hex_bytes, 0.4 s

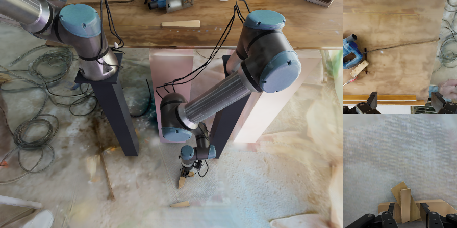R 107 1382 449, 8 100 -3, -42 0 -91, 45. L -339 201 1000, 1 89 45, -100 0 3, 88. Camera 607, 0 84 55, 100 0 0

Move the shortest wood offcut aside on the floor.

7F38028988008008007CC800800800800800800000
